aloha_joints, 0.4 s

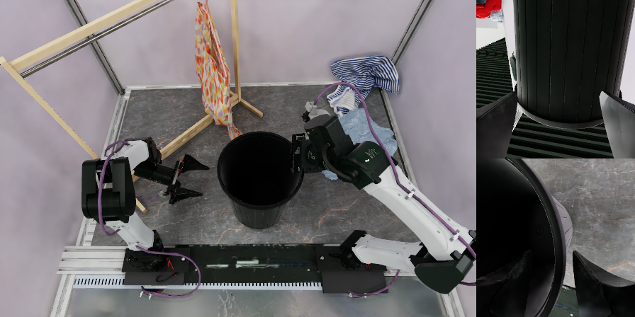R joints 42 65 74 -57 9 30, 214 -128 265, 62 32 -71, 22 -95 -24, 41. L joints 4 97 54 -80 65 -56, 199 151 174, -17 -92 -36, 98 -17 -4, 84. Camera -178 7 963, 50 4 -87, 0 -100 -4
[0.064, 1.686, 0.936, -1.397, 1.129, -0.984, 1.00, 0.726, 1.127, 1.288, -0.990, 0.165, 0.530, 0.49]

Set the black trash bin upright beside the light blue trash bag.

[0.064, 1.686, 0.936, -1.397, 1.129, -0.984, 1.00, 0.721, 1.117, 1.233, -0.927, 0.186, 0.518, 0.00]
